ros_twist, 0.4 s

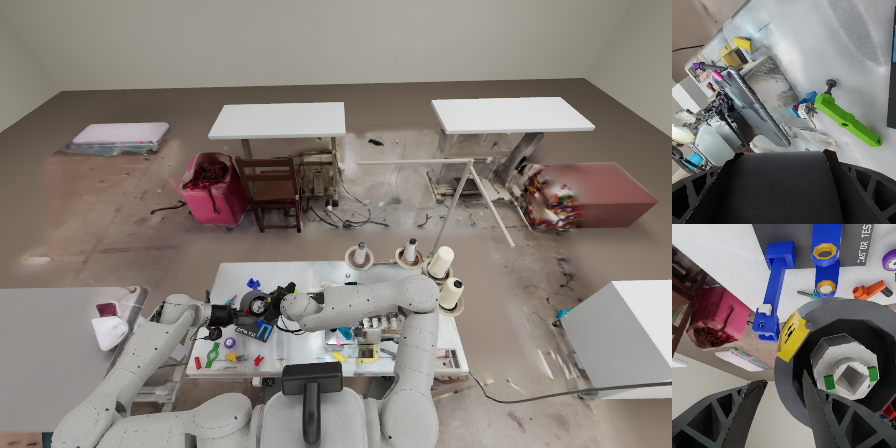R 402 181 299, 52 60 -61, -81 57 -13, 29. L 354 240 238, 17 -77 -61, 52 60 -61, 56. Camera -71 -56 1216, 66 -2 -75, -5 -100 -2

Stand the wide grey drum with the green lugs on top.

right_twist: {linear: {x: 0.020, y: 0.024, z: -0.024}, angular: {x: 0.00, y: 0.00, z: 0.00}}
right_gripper: {position: 0.000}
left_twist: {linear: {x: 0.000, y: 0.000, z: 0.000}, angular: {x: 0.00, y: 0.00, z: 0.00}}
left_gripper: {position: 0.043}
